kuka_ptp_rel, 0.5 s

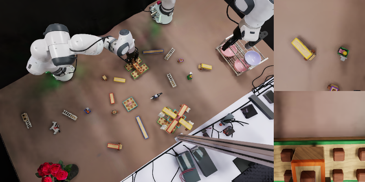R joints 35 35 35 -117 -55 140 -76, 241 29 58, 26 2 -97, -10 99 0, 32. L joints 1 7 -6 -86 0 96 -9, 611 487 464, 6 -2 -100, 8 -100 2, 88. Camera 724 -233 1329, -19 12 -97, 53 85 0

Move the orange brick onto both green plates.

R: PTP_REL {A1 0.13, A2 0.10, A3 -0.07, A4 0.09, A5 0.00, A6 -0.07, A7 0.15}
R: GRIP(0.0)
